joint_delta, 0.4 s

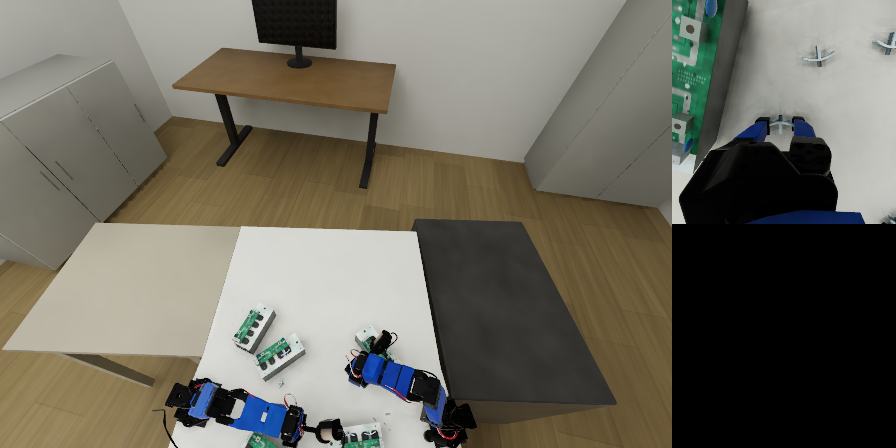R joints 35 24 -2 70 -19, 91 -91 16, -1 -2 -100, -70 -72 2, 24. L joints 2 37 -25 78 96, -32 53 15, 0 1 -100, 99 -11 0, 25. Camera -80 -37 876, 64 3 -77, 7 -100 1

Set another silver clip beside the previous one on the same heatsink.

R531434393658525487 L449344621529355487
